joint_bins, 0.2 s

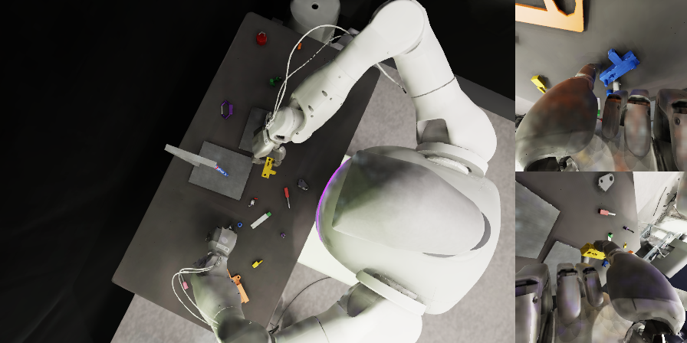R joints 116 -31 -45 108 -49 3 -18, 364 -19 138, -34 21 -92, -94 -13 32, 20, tips -50 -73 198, -48 -99 197, -29 -70 100, -9 -76 95, 8 -85 85. L joints 108 -46 -73 82 -127 -44 20, 384 285 14, 13 3 -99, 32 -95 2, 35, tips -48 75 195, -46 119 195, -23 78 97, -4 79 90, 17 85 83. Camera 347 107 1089, 4 -9 -100, -90 -44 0

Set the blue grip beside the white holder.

128 128 128 128 128 128 128 0 128 128 128 128 128 128 128 128 128 128 128 128 128 128 128 128 128 128 128 128 128 128 85 128 128 128 128 128 128 128 128 128 128 128 128 128 128 128
